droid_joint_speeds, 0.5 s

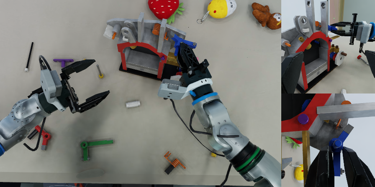R joints -37 -60 40 -20 -22 22 -4, 381 -139 177, 94 34 4, -3 -5 100, 17. L joints -33 79 -49 -12 -71 -28 -22, 306 55 180, 45 -89 10, -89 -45 1, 81. Camera 80 -42 663, 36 0 -93, 0 -100 0

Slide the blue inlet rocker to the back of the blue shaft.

[0.00, -0.01, 0.00, 0.00, -0.01, -0.01, -0.01, 0.63, 0.00, 0.00, 0.00, 0.00, 0.00, 0.00, 0.00, 0.01]
